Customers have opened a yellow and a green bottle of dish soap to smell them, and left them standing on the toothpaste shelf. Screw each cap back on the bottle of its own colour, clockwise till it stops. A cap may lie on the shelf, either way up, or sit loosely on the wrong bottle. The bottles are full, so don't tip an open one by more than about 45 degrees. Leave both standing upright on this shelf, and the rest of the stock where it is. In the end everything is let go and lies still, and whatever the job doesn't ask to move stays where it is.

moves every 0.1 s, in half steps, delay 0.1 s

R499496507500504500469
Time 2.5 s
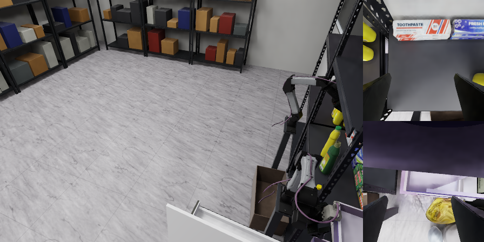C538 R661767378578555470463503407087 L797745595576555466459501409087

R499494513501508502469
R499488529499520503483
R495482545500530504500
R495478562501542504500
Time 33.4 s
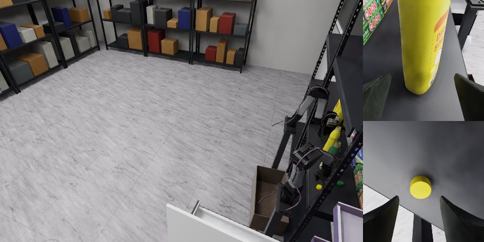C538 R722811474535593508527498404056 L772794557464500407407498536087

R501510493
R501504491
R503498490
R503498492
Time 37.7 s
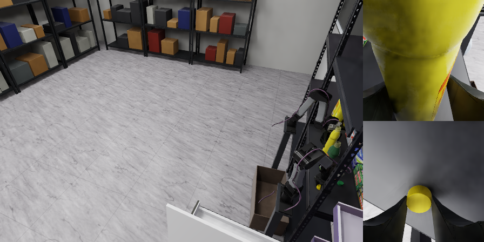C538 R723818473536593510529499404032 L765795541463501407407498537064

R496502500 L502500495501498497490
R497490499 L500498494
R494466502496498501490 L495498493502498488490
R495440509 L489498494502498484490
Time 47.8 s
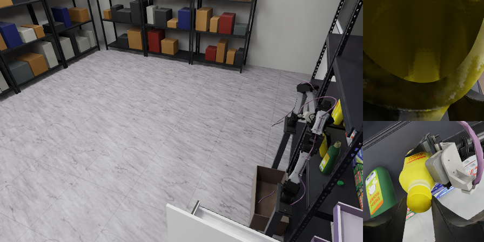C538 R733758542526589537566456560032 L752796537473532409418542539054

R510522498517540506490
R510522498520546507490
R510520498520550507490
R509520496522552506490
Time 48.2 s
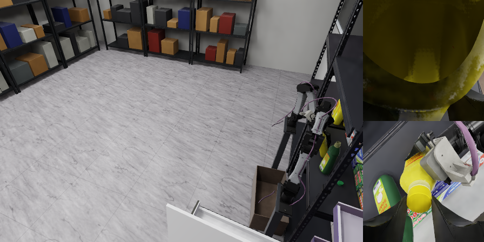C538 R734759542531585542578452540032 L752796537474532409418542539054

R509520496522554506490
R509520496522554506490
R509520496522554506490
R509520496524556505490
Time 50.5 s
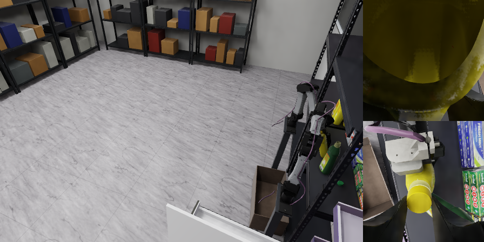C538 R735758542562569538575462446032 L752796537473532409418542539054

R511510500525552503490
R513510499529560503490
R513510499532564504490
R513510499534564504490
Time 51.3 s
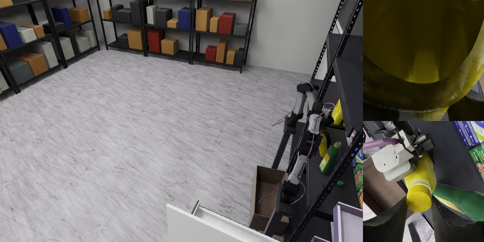C538 R735758542571566525550477417032 L752796537473532409419543539054

R516506498539568500490
R518506497542570498490
R518504497542572498490
R517504495542572498490
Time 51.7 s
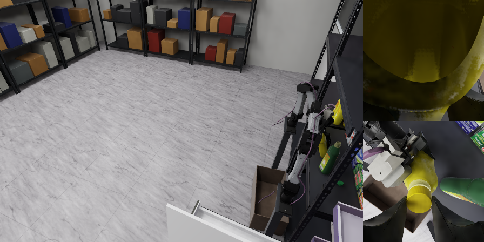C538 R735758542574566516532487406033 L752796537473532409419544540054

R518504497535560495490
R521504498527546493490 L504498500
R521502498519534493490
R521502498514526492490
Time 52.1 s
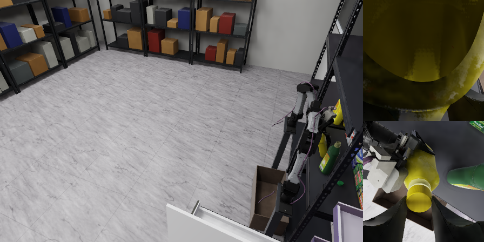C538 R734759541575566509513498401032 L752796537473532409419543540054

R521504498511524491490
R521504498511522491490
R519504499510520492490
R519504499510520492490
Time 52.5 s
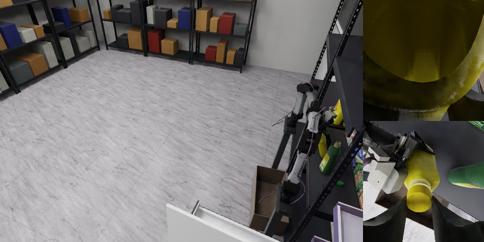C538 R734759541575566508512499401032 L752796537473532409419543540054

R519504499510520492526
R519504499510520492526
R519504499510520492522
R512502493504514494500
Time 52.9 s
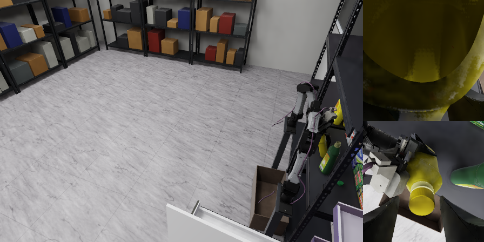C538 R736759542576565507508502400056 L752796537473532409419543539054

R510498492502510495500
R507498491500506496500
R505498491499504496500
R499492492497504497500
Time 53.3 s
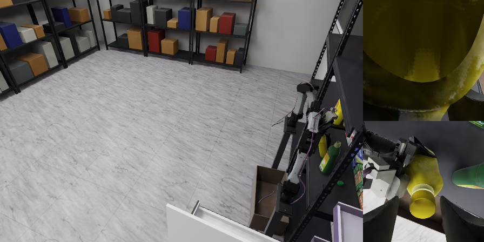C538 R737759542577564506505504400056 L752796537473532409418543539054

R494484491497504497500
R483468485501504497500
R474454483506504498500
R466452460513504501500
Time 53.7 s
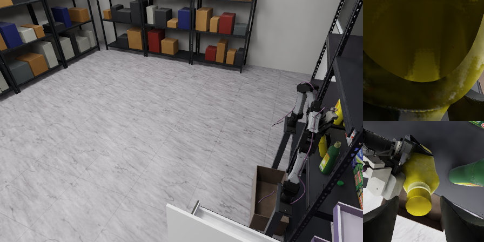C538 R736759540576565503503502400056 L752796537473532409418543539054

R465446439520506503500
R465452445519504503500
R473462433519504503500 L500500500
R480484418515504505500 L503500501498502501490
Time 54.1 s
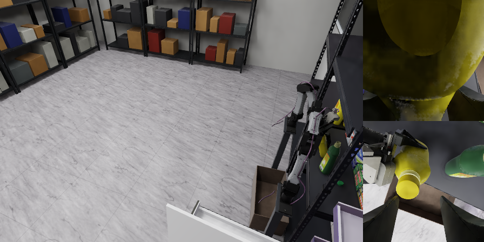C538 R731754534574567506501508400056 L752796537473532409418542539054

R478498408515504509500 L503500501499502503490
R478494435513500506500
R479492437512498504500 L507500501499500507490
R479502431508498503500 L512498502499500509490
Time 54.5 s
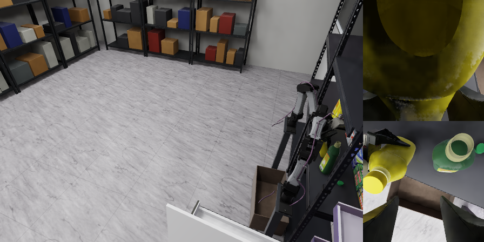C538 R730753521573568508496515401056 L752796537472531409417540539054

R479506411506498504500 L513498501499498513490
R481498432 L513500499499500509490
R482500434 L515500500498498512490
R485510431499494498500 L517498500497500514490
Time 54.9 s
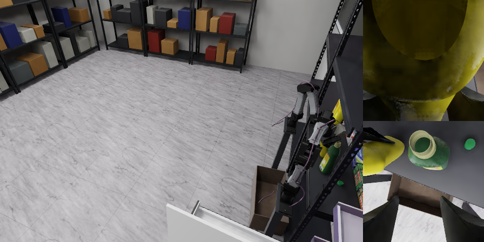C538 R729754509572569509493519402056 L753796538471529409415535539054

R485520415 L522498500496498517490
R485512435497494499500 L517498500496498512490
R488516438495492498500 L518500501496498512490
R493526436493492499500 L519500503497500514490
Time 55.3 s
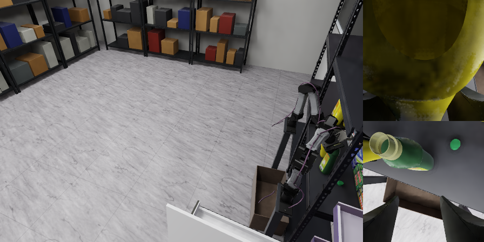C538 R728756497573568508492520402056 L756795538469525408411526537054

R495536422490492497500 L521500504496500517490
R491524445493490499500 L516500502496500510490
R500530452489488500500 L516500502496500512490
R514542455486486502500 L519500503494500513490
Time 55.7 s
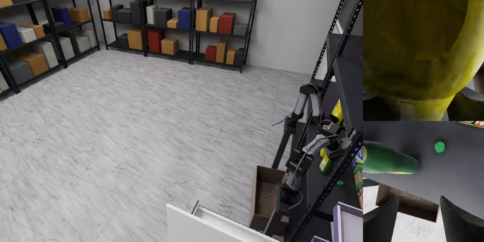C538 R730761487573568505491517402056 L758795539467521408409519537054

R520554447482486503500 L519500503493500516490
R526560457481482506500 L519502505495500515490
R535560469481480507500 L516502507495500515490
R540566477483480511500 L516502507495500515490
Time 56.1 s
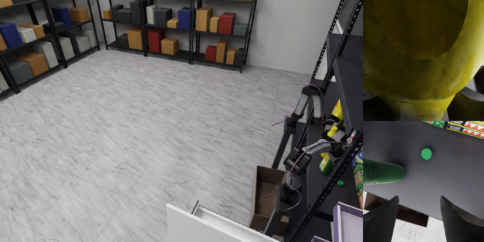C538 R737768478573568502492511401056 L761795539466514407407510536054

R521556487486482512500 L511502506496500510490
R520556496487482512500 L509502505497500508490
R531556503491482510500 L507502506497500508490
R543572500490482513500 L509502507497500508490
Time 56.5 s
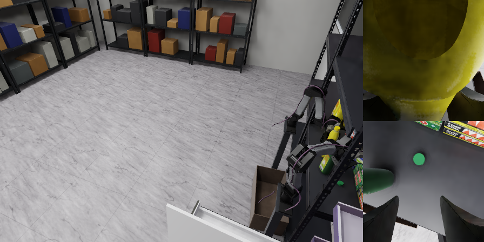C538 R744776476570571501497505400056 L763795539465511407407504536054

R526562500491484515500 L507502506496500506490
R522560506493484514500 L507502506
R529560512496484510500 L507504506497500503490
R538570515496484512500 L509504505
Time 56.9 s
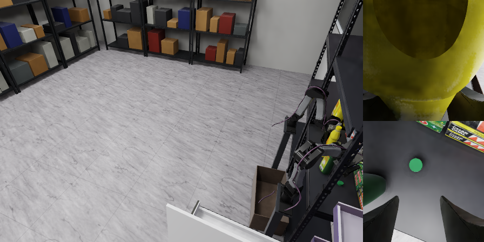C538 R750786476565576501501501400056 L764795539464508407407500536054

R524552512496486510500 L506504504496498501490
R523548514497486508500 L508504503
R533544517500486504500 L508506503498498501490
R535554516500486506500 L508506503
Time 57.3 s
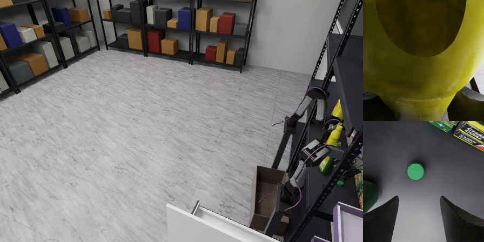C538 R755798477559581502505499400056 L764794540463506407407498537054

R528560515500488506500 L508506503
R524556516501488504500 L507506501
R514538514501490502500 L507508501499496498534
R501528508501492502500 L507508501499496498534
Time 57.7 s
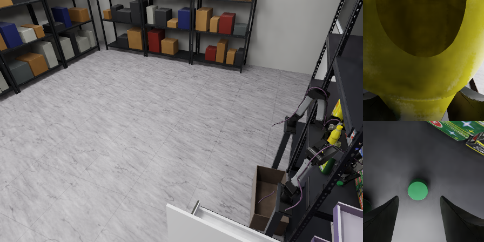C538 R760810479555583503508499400056 L764794540462505408407498538057

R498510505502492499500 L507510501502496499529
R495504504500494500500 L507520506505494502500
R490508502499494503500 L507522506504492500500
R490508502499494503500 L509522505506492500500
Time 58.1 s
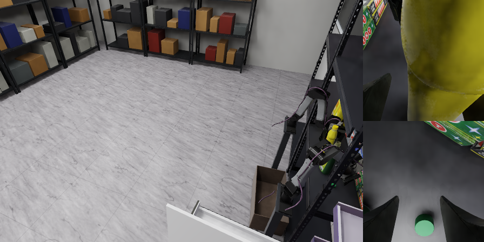C538 R761810479556583504509499400056 L764792539461503408408500539087

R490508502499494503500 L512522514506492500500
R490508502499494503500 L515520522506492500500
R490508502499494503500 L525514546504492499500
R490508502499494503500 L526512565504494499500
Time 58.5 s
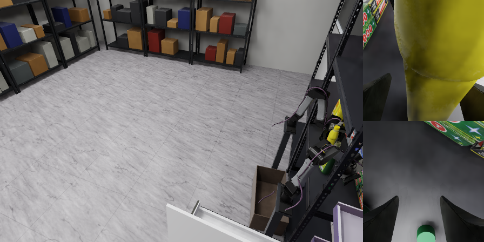C538 R761810479556583504509499400056 L766792541462503408407499538087

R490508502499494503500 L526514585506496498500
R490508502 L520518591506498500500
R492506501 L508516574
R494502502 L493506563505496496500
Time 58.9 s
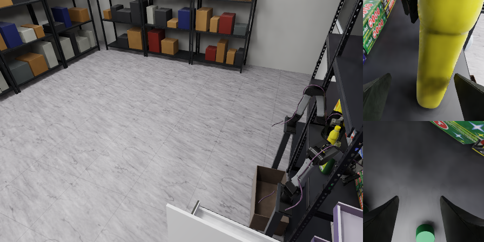C538 R760811479555583505510499401056 L773789552465504406406499535087

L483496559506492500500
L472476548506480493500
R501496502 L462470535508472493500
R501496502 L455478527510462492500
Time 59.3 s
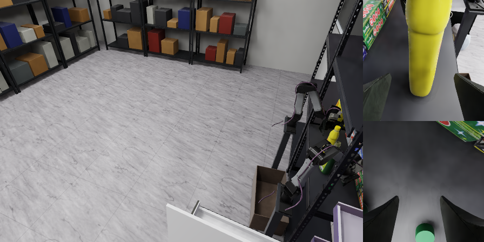C538 R759812479555584505511499401056 L770782560467505406405497532087

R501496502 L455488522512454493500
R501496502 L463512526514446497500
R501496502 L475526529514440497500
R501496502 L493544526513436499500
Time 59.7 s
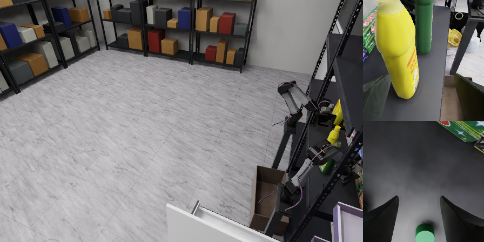C538 R759812479555584505511499401056 L756772564480508402402502520087

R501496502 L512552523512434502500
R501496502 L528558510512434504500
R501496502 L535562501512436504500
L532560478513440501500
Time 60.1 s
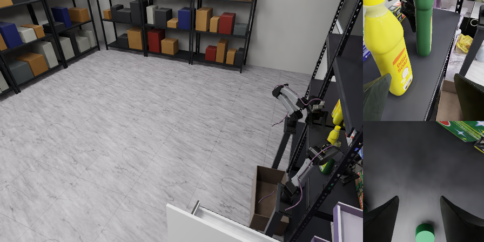C538 R759812479555584505511499401056 L748769567498504400400503503087

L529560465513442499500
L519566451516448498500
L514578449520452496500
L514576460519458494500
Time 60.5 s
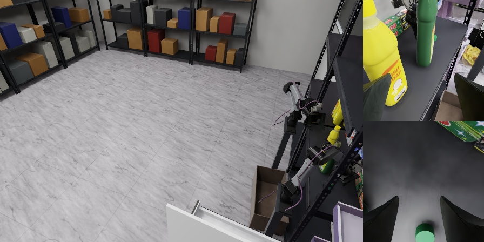C538 R759812479555584505511499401056 L743769558510501401401500490087

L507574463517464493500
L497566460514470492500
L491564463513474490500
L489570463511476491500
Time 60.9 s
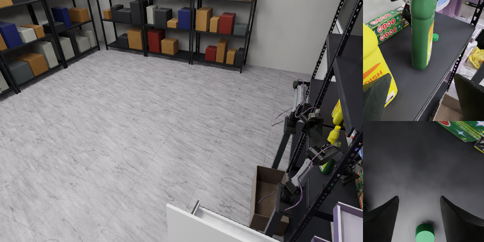C538 R759812479555584505511499401056 L737776548519503402402499481087

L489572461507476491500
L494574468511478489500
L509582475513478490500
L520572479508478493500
